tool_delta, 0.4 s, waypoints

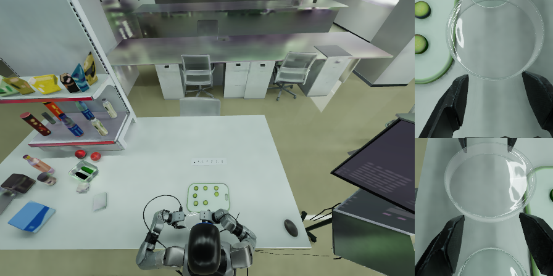R -57 1060 230, -71 70 -1, 0 2 100, 57. L -167 1069 228, 68 73 0, 2 -2 -100, 57. Camera 1124, -2 76 64, 100 2 0

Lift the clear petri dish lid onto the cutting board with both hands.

R497497551500503497499 L467501515499507506499
